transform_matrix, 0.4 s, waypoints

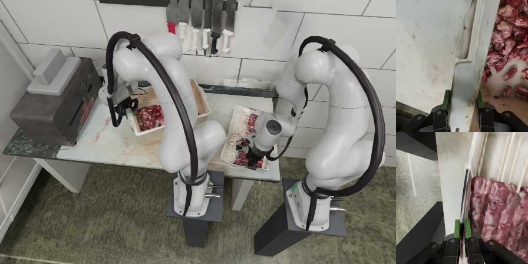R 175 -17 55, -4 14 -99, 100 -2 -5, 9. L 370 666 157, -3 -5 -100, 58 -81 3, 37. Camera -441 196 1189, 58 6 -81, 11 -99 1
right matrix: 0.025 0.999 -0.044 0.175 0.990 -0.018 0.137 -0.017 0.136 -0.047 -0.990 0.055; gripper: 0.009
left matrix: 0.814 0.581 -0.028 0.370 0.579 -0.814 -0.055 0.666 -0.055 0.028 -0.998 0.157; gripper: 0.037

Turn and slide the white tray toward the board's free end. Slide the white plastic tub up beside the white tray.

right matrix: -0.050 0.999 0.007 0.212 0.991 0.048 0.129 -0.041 0.128 0.014 -0.992 0.057; gripper: 0.000
left matrix: 0.774 0.631 -0.046 0.324 0.629 -0.775 -0.049 0.649 -0.067 0.009 -0.998 0.142; gripper: 0.000
